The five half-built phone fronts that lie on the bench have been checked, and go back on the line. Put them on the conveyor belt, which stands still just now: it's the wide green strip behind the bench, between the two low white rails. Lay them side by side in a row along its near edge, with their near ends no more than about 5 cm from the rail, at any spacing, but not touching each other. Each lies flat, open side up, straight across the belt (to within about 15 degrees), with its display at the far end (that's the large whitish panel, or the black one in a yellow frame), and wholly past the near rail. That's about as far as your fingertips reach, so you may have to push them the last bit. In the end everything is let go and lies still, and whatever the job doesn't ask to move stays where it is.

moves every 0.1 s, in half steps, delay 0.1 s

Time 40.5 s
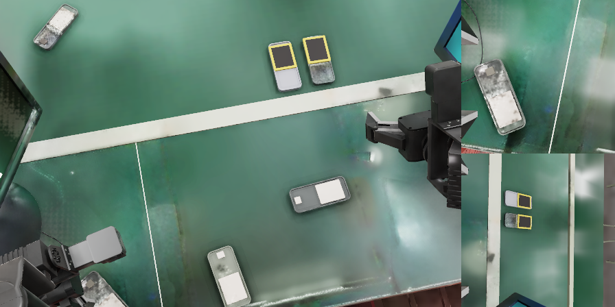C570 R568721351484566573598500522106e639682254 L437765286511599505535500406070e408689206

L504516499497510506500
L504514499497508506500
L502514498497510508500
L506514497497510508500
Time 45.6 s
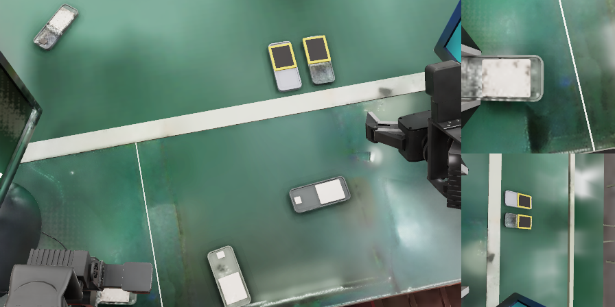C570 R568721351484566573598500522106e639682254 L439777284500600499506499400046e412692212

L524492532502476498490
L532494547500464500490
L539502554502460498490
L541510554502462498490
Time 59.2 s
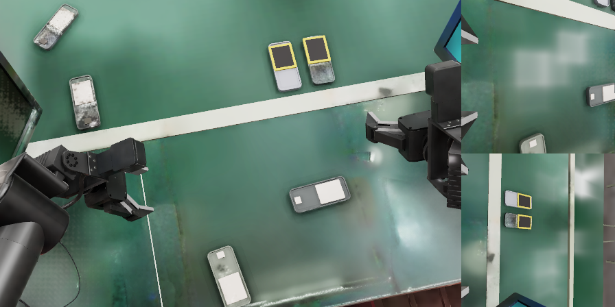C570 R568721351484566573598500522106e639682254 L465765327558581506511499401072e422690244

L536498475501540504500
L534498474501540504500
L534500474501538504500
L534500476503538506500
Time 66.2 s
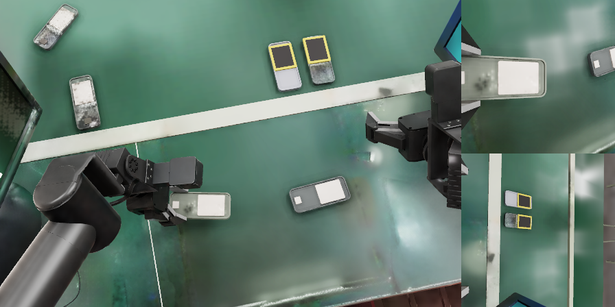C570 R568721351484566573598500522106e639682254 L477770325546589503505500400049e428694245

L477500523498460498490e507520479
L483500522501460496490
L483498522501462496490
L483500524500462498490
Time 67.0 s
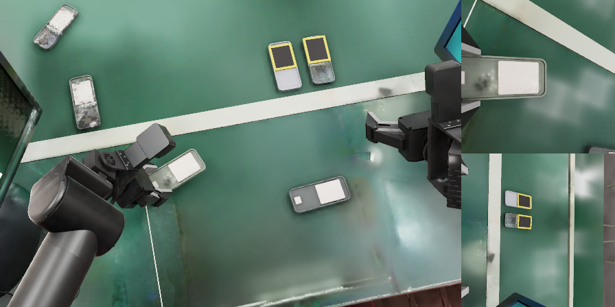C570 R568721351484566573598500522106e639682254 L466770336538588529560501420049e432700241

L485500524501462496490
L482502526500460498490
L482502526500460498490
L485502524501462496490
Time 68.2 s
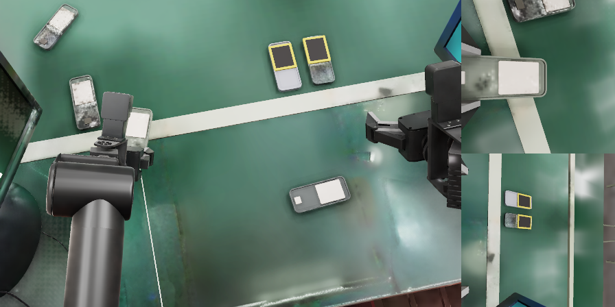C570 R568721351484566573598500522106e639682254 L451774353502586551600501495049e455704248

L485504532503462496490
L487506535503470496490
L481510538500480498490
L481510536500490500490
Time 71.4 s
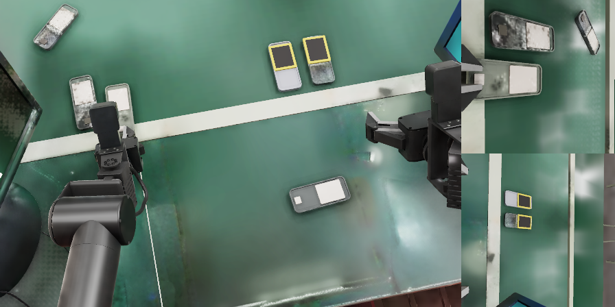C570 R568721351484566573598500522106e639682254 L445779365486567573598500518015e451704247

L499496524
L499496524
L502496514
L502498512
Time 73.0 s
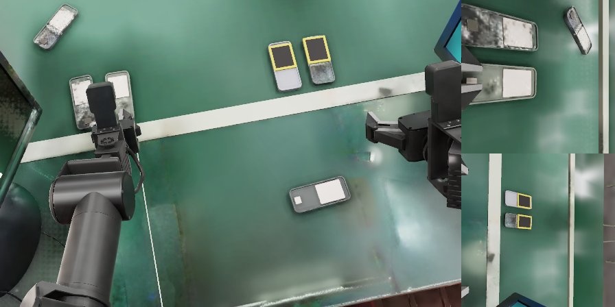C570 R568721351484566573598500522106e639682254 L443778373486567573598500518014e452697257

hold
L506490489
L509480477
L515478464500510498500
L524478457498520498500
L530478458498524500500
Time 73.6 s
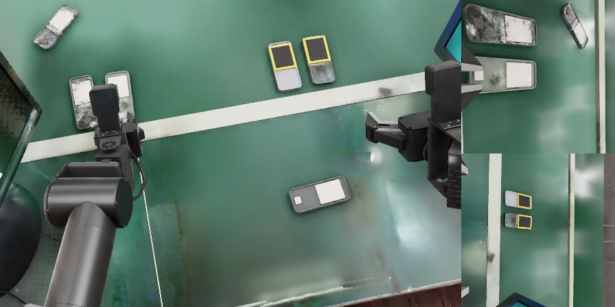C570 R568721351484566573598500522106e639682254 L448772368492567574599499511014e446701249

L536480460500524502500
L541484463500524502540
L545488464498524500540
L547488466498524500540
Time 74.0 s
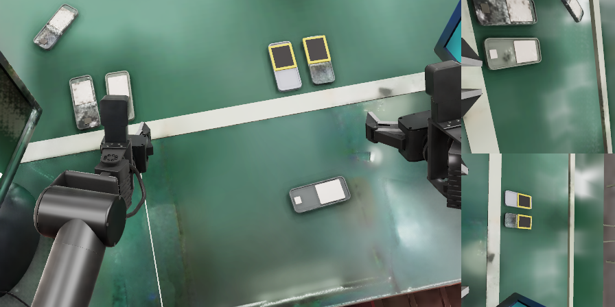C570 R568721351484566573598500522106e639682254 L456768361505567574600500494044e439703241

L547488468500524500528
L548490470500524500517
L548494470498524502507
L550494475498524502500
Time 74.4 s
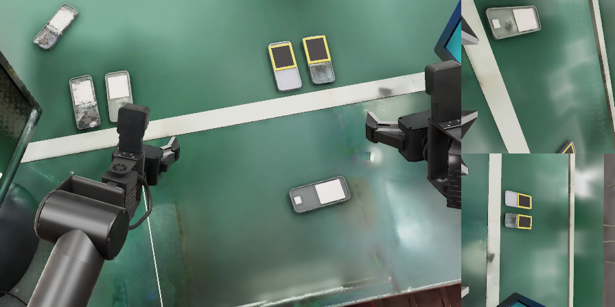C570 R568721351484566573598500522106e639682254 L467766355518568571597500476072e435703238

L552492477500524500500
L551490479500524500500
L551494479500524502500
L551494481500524502500
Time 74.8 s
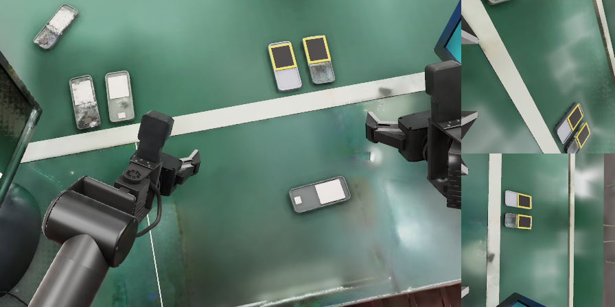C570 R568721351484566573598500522106e639682254 L478765350530568567591499460072e433702238

L553494479500524502500
L551494481500522502500
L553496481500524500500
L553496483500524500500
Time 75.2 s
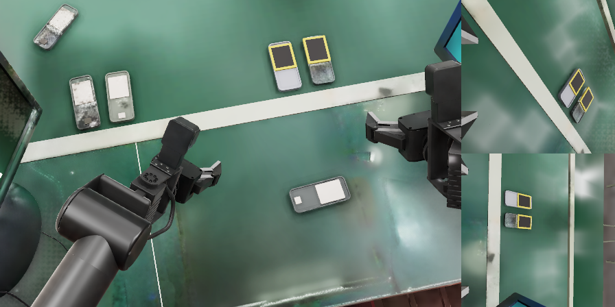C570 R568721351484566573598500522106e639682254 L490764345541569560583499444072e433701239

L553496483500524500500
L557496484500524500500
L559496484502524502500
L556498486502524502500
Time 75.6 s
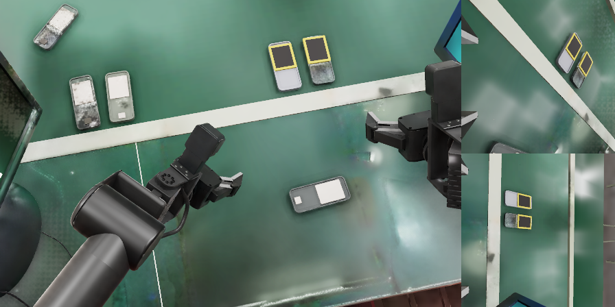C570 R568721351484566573598500522106e639682254 L501764341550570552572500431072e434700242

L556500486500524500500
L556502486500524500500e522502515
L556502486500524500500e524504515
L559502482500522500500
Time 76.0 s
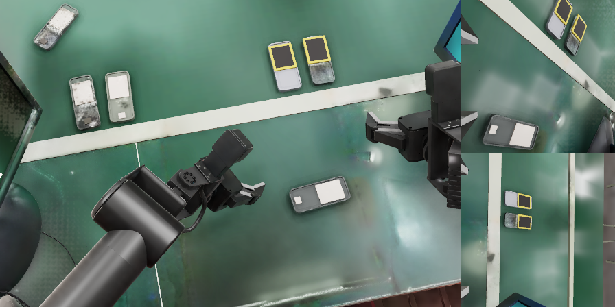C570 R568721351484566573598500522106e639682254 L513765337558570542559500419072e438700246

L555504483500522500500
L557504484500524500500
L554506485500524502500
L533502492500514500500
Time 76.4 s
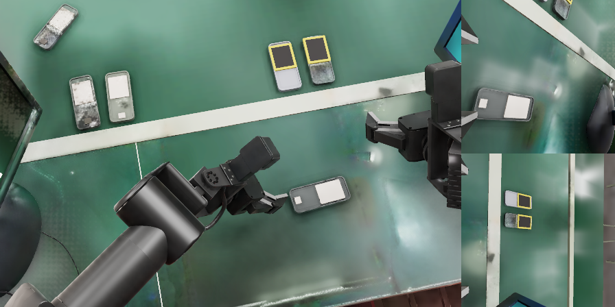C570 R568721351484566573598500522106e639682254 L524766333564570531544499410072e442699250

L527502496500512500500
L529508492500514502500
L536506491502514500500
L521502495502508500500
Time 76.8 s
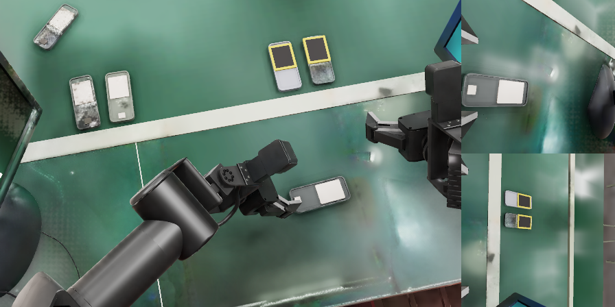C570 R568721351484566573598500522106e639682254 L530767331567570525535500407072e446699253

L513504496500506500500
L515504496500508500500
L517506494500508500500
L515504496500506500500
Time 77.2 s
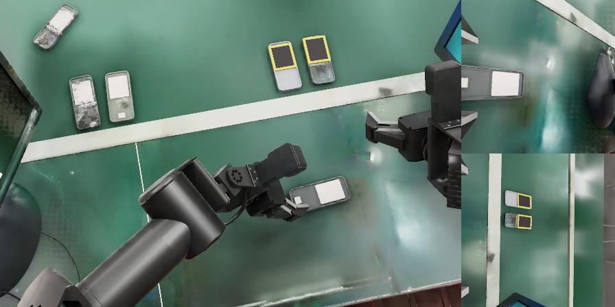C570 R568721351484566573598500522106e639682254 L533768330568570522531500405072e448698254

L510504497500504500500
L508502497500504500500
L508502497500506500500
L510502497
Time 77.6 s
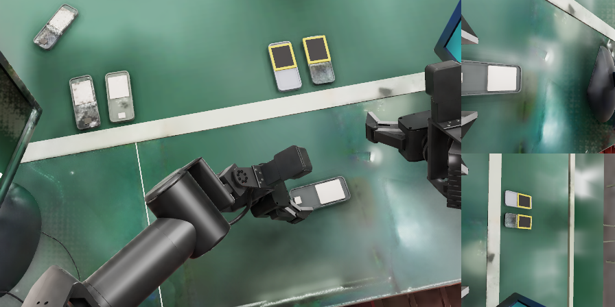C570 R568721351484566573598500522106e639682254 L535769329568570519527500404072e450698255

L508502499500504500500
L504502501e501492510
Le497492508
L497498504
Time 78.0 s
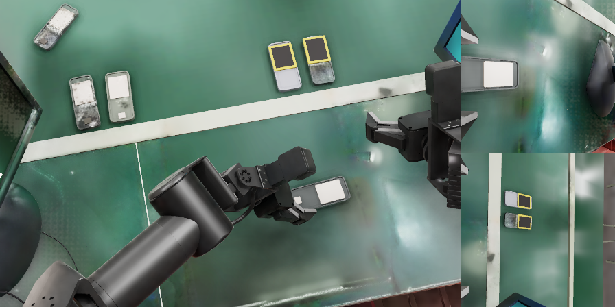C570 R568721351484566573598500522106e639682254 L537769329569570518525499403072e451698256

hold
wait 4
L502516502500498500500
L503532505
L506550501
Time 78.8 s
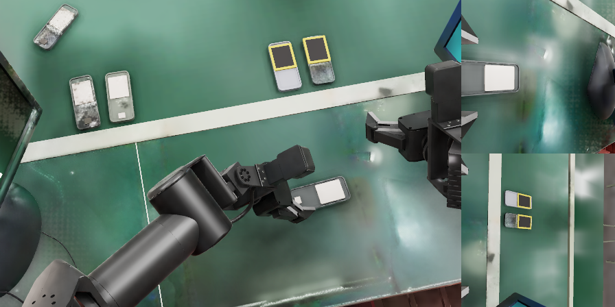C570 R568721351484566573598500522106e639682254 L536771330569570519527500404072e452698256

L505552497
L503538494
L503522494
L505516497
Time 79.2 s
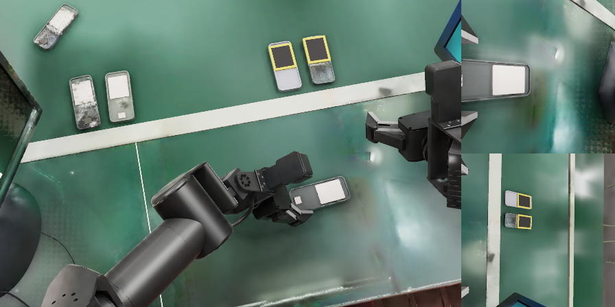C570 R568721351484566573598500522106e639682254 L536779331569570519527500404072e457699256

L505510495500500502463
L503506494500500502463
L505502497500500500473
L500504498500500500486
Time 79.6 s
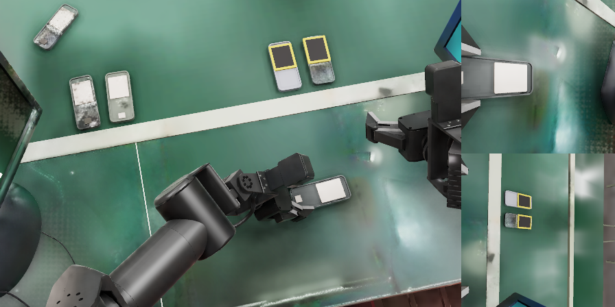C570 R568721351484566573598500522106e639682254 L537780330568571519527500404049e458699256

L501502496500500500486
L501502496500500500486
L500492498
L500480498
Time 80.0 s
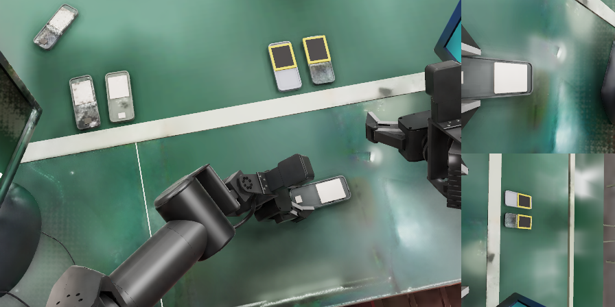C570 R568721351484566573598500522106e639682254 L537779330568571519527500404049e457699256

L500464500
L499452504
L499466506
L499484506
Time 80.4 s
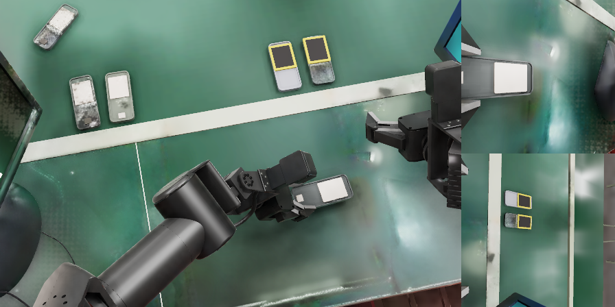C570 R568721351484566573598500522106e639682254 L537773330568571519527500404049e453698256

L499496504
L499496504
L500496502
hold
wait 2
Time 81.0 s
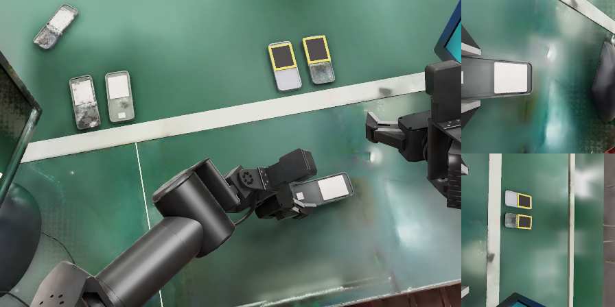C570 R568721351484566573598500522106e639682254 L537772330568571519527500404049e452698256

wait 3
L482494512500488500490
L463490521500478500490
L451490522500474500490
L449492521498472500490
L449494521498470498490
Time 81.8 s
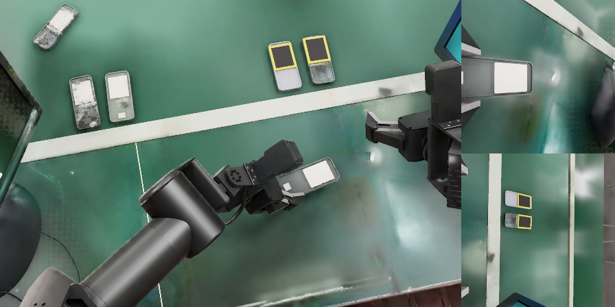C570 R568721351484566573598500522106e639682254 L528770335563571532544500410049e448699253

L449496521500470498490
L449500517500472500490
L449498519498472500490
L449498519498470500490
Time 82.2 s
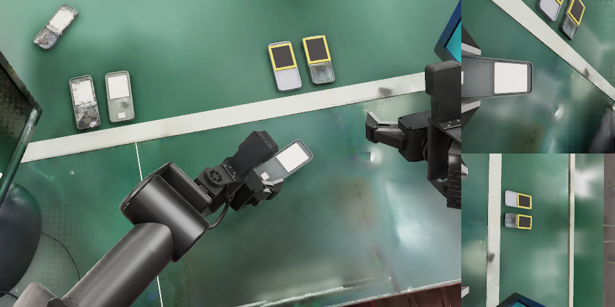C570 R568721351484566573598500522106e639682254 L517769341555571545563500422049e444701249

L447500521500470500490
L449502519500472498490
L447504519498470498490
L447504519498470500490
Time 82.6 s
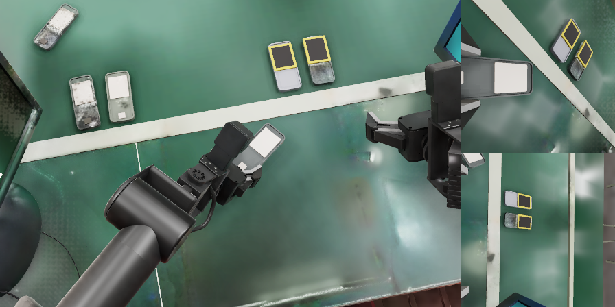C570 R568721351484566573598500522106e639682254 L505768346544570556579501438049e443702245

L451504522498472500490
L453502522500472498490
L451504522500470498490
L451510520498470498490
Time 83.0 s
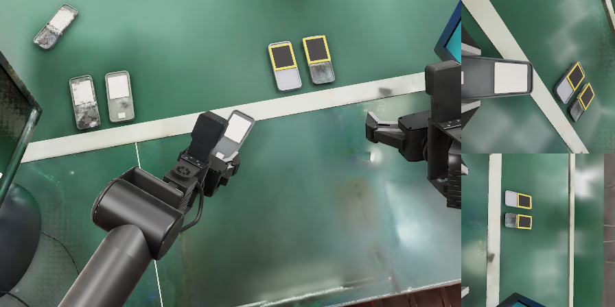C570 R568721351484566573598500522106e639682254 L494768351530570564590501457049e444704243

L453510522498470498490
L453510522498470500490
L453508522498472500490
L454510524498472498490
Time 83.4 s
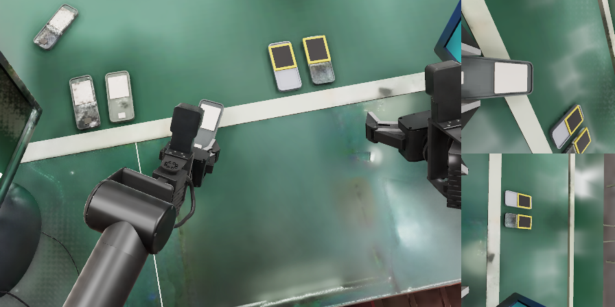C570 R568721351484566573598500522106e639682254 L483769357516571569597501477049e447705243

L452512526500470498490
L454512526500470498490
L456512526498470498490e515490522
L458512529498470498490e514486530
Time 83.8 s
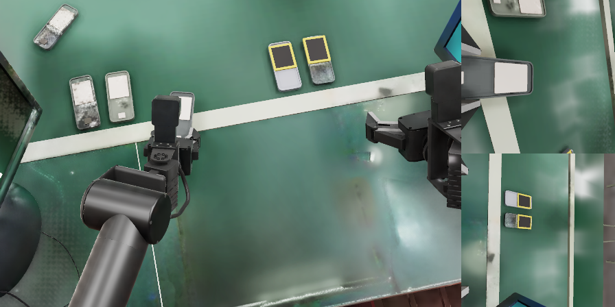C570 R568721351484566573598500522106e639682254 L473772362501571571600499499049e451705246

L455510534500472502490
L461516535500480500490
L465516536500486500490
L469516532500494500490
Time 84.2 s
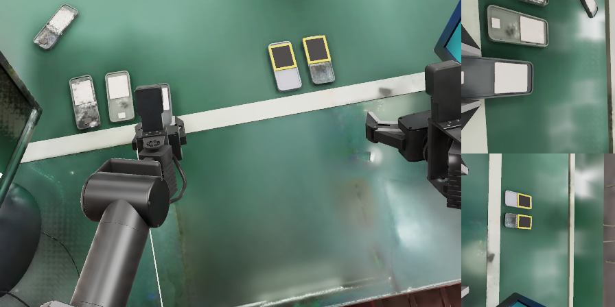C570 R568721351484566573598500522106e639682254 L463775368489571570599500515049e455701253

L482514530
L487512522
L496510518
L500506512
